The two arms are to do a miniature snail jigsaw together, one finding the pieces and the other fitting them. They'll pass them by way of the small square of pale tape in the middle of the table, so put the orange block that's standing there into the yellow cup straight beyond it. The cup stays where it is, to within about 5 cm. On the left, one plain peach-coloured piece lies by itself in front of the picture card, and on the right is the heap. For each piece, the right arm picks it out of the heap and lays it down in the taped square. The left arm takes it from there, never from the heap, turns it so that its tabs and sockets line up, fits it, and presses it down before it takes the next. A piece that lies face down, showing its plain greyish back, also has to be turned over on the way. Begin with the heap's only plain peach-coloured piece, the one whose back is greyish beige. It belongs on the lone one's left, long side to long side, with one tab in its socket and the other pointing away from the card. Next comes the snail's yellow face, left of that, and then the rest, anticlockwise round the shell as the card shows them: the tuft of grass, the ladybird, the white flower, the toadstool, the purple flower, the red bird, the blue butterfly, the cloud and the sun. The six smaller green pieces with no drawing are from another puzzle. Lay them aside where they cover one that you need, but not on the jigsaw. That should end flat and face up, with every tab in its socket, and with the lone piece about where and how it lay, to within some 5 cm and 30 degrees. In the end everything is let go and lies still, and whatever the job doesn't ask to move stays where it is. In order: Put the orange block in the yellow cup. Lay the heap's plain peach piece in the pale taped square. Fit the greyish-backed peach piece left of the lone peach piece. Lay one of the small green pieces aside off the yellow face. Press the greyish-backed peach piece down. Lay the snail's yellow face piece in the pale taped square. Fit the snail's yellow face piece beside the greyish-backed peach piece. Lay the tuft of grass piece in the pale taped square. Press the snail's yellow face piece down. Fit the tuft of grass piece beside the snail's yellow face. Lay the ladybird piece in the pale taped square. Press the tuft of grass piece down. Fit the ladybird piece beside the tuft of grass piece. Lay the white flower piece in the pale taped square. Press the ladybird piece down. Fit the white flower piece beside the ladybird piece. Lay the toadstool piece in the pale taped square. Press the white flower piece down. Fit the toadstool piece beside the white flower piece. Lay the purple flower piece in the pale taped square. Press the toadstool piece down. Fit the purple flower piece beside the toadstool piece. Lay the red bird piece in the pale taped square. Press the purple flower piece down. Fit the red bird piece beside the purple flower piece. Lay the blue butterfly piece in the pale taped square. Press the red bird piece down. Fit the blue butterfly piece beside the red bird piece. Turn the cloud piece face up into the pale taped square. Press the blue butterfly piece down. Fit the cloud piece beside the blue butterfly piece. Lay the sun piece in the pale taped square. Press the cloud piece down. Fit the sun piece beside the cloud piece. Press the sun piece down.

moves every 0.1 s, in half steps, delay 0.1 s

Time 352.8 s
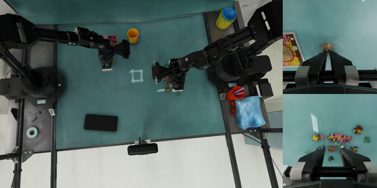C577 R543712313495600499492501600033 L461714341500600500506500400004

R516512501 L490476499505494488527
R516508503 L468482500505484484516
R516508503 L452484500506478480500
R516510503 L440484501506470476500
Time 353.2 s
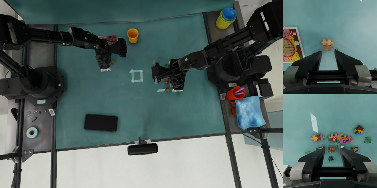C577 R543713313495600499492501600033 L458711340508600503513502401030

R518514503501500492500 L434484503506466474500
R514512503500500494500 L432488499506466474500
R512512503502500494500 L434490499506466474500
R512512501 L444492500504472478500
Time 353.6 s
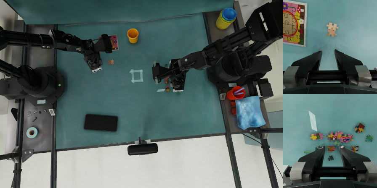C577 R545714314498600499493501600033 L447709340522597510533502406030

R512514501500500494500 L452494500503478484500
R512510501 L468498500501486492500
R512508501 L482502499500494496500
R510504501 L490502501
